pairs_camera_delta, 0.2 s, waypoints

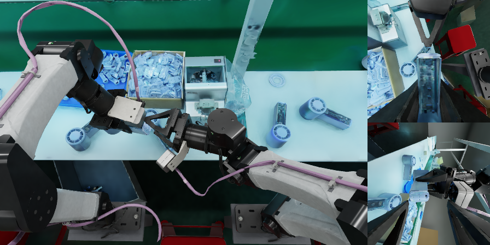R -71 11 556, -94 -21 28, -18 -42 -89, 70. L -142 6 597, 45 49 75, -30 87 -39, 29. Camera 704, -2 -39 -92

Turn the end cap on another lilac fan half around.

R: position x=+34 y=+16 z=+6 rotation rx=-2.4 ry=+2.4 rz=-1.0 grip=-1 | L: position x=-12 y=-6 z=+5 rotation rx=+1.4 ry=-1.3 rz=+1.2 grip=-29
